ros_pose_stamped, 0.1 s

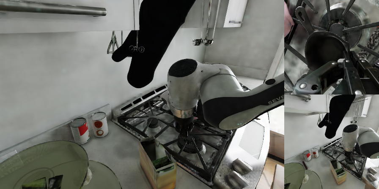R 492 111 102, 12 -40 -91, -52 75 -41, 7. Camera 274 561 503, 65 -62 -43, -69 -72 -1
pose: {position: {x: 0.4916, y: 0.1108, z: 0.1020}, orientation: {x: -0.277, y: 0.936, z: -0.216, w: 0.001}}
gripper: {position: 0.0072}

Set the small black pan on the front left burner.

pose: {position: {x: 0.4716, y: 0.0926, z: 0.0944}, orientation: {x: -0.276, y: 0.938, z: -0.211, w: 0.012}}
gripper: {position: 0.0002}
